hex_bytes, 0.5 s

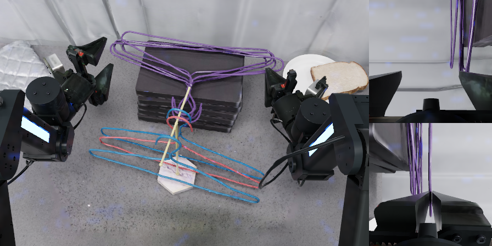R 202 686 534, -29 7 96, 0 -100 7, 4. L -161 642 546, 46 0 89, 1 100 0, 85. Camera 872, 1 86 51, 100 -1 0

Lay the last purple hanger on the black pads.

8557658727B78017DFFFF800800800800800800164
